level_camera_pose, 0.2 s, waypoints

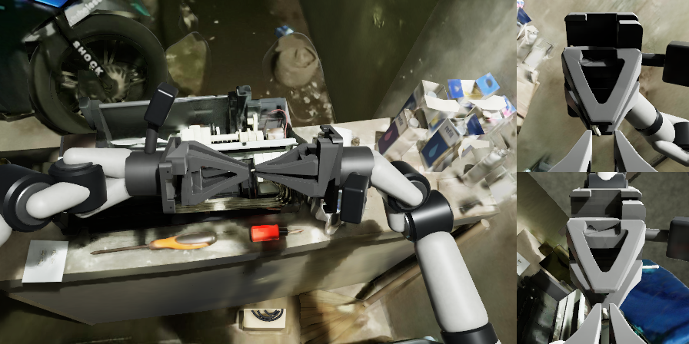R 38 435 230, -100 0 -7, -5 -77 64, 4. L 6 436 228, 100 -1 5, 4 -64 -77, 12. Camera 713, 6 88 46, 100 -7 0
R509609307400500493495423564004 L501609307600499505504436423012

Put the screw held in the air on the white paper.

R510609307400500494496423564000 L502610307600500506504436423012
